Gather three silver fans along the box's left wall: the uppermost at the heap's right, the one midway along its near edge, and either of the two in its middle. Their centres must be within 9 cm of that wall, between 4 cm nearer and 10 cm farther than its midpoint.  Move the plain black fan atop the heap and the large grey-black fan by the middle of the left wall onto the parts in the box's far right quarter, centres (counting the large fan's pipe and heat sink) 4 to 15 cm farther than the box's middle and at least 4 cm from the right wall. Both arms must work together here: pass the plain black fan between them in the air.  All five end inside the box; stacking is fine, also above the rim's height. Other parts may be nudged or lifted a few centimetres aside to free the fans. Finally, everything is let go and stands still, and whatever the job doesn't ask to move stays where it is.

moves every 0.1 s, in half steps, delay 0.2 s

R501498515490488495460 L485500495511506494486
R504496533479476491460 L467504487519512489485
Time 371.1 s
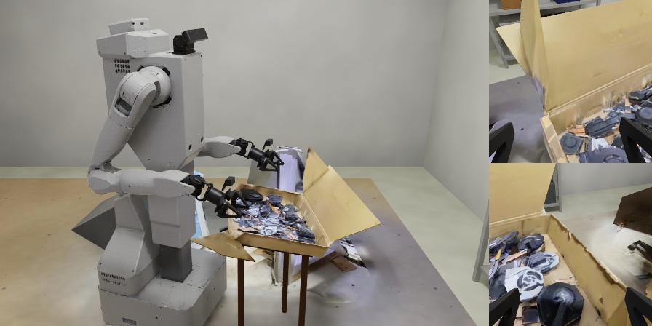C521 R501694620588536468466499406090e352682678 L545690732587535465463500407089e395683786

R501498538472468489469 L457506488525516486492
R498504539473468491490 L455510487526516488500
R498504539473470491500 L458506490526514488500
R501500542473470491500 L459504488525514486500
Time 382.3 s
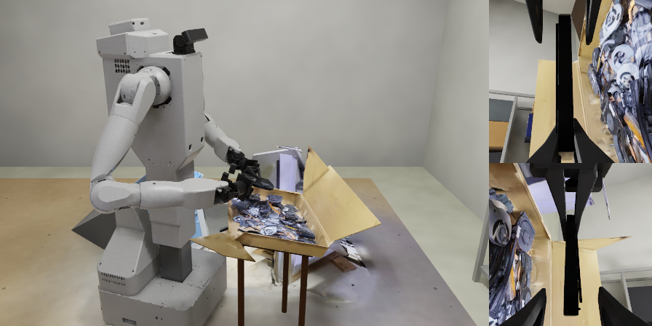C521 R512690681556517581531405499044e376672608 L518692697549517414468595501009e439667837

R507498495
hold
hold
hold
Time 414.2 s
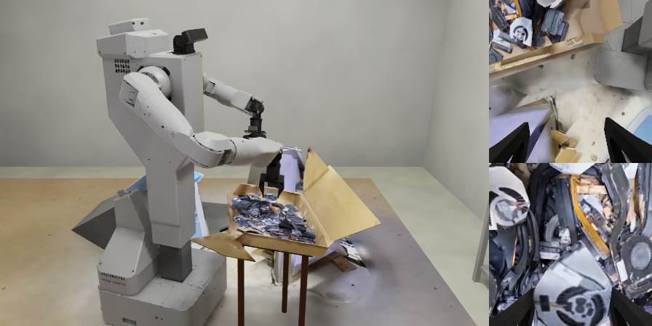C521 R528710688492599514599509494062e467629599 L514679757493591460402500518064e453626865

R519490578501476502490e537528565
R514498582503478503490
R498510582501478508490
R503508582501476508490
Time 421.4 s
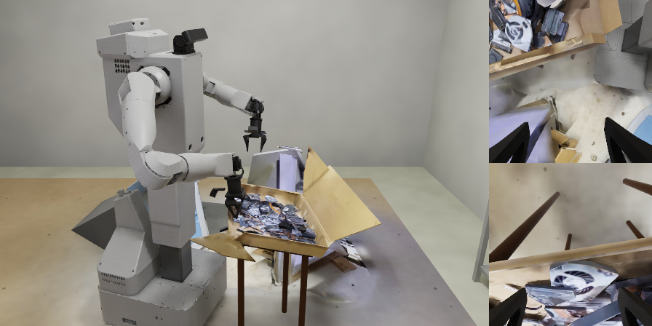C521 R494715657510599490518508598077e424639578 L514679757493591460402500518064e453626865

R494508502
hold
hold
hold
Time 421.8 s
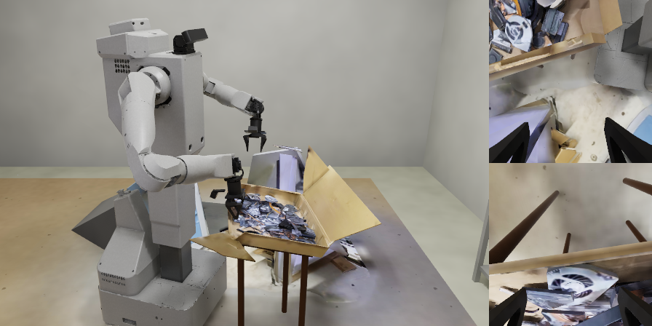C521 R494716657510599491518507598077e423641579 L514679757493591460402500518064e453626865

R496508508501498502500
R495512515501496504500
R494512517
R494512513
R494516507501498504500
R493520505
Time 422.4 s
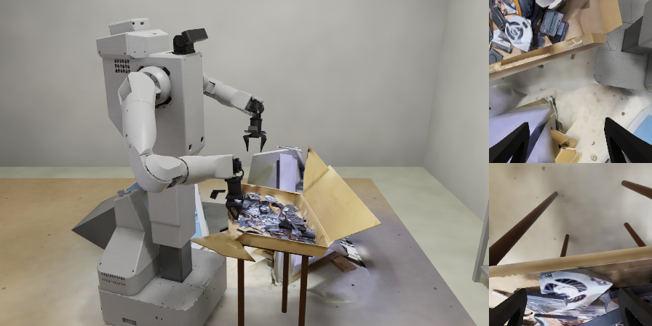C521 R494718659509599491516507598077e423642580 L514679757493591460402500518064e453626865

R495514504e493518509
R498514505e491518510
R495518504
R497514503
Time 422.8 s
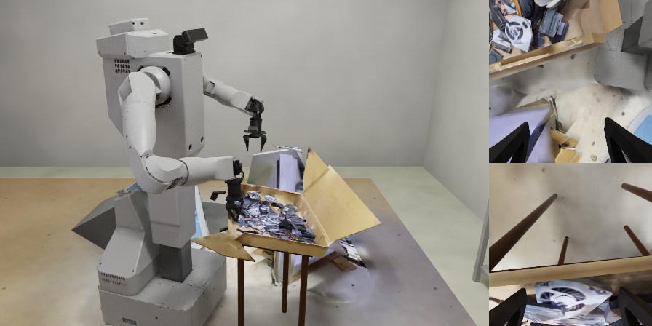C521 R493720659508599491516507599077e423643581 L514679757493591460402500518064e453626865

R496508501
R496506501
R497506503
R497506503
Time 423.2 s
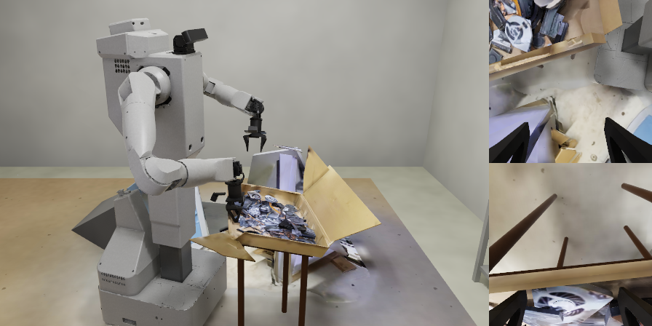C521 R494721659508599492515507599077e422645582 L514679757493591460402500518064e453626865

R496506501
R497504503
R497504503
R498504501
R498504501
R499504503
R498502501
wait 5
R498502501500500500479
R498502501500500500479
R499500503500502500490
R499500503500500500491
R499500503500500500490
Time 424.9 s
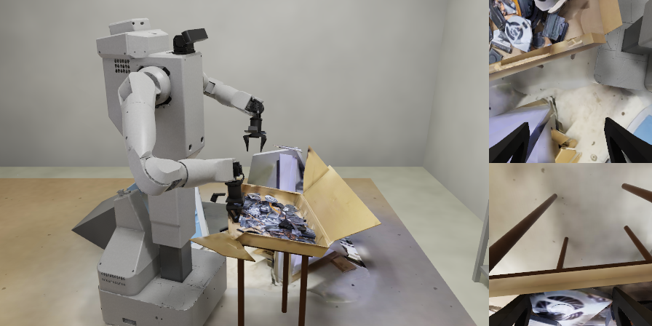C521 R493722659508599491515507599067e422645582 L514679757493591460402500518064e453626865

hold
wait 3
R496490501500502517490
R494480502500502534490
R494472502501500542490
